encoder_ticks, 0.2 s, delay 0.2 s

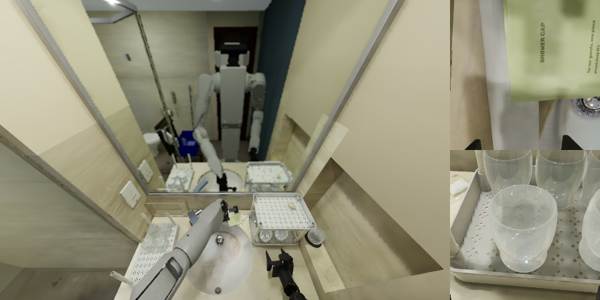R joints 34 -14 11 95 -10 8 -7, 356 -207 110, 91 8 -40, 9 -100 -1, 84. L joints 22 13 -42 -59 -43 31 52, 578 72 47, 17 -9 -98, -97 -18 -15, 48. Torso joints -47. Base. Camera 153 61 983, 79 1 -61, 0 -100 0
2433,1884,2173,3130,1930,2137,1963,84,2295,2194,1575,1379,1560,2406,2638,48,-47,0,0,2048

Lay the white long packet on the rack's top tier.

2434,1883,2172,3131,1930,2137,1962,84,2306,2191,1575,1407,1568,2389,2645,48,-47,0,0,2048
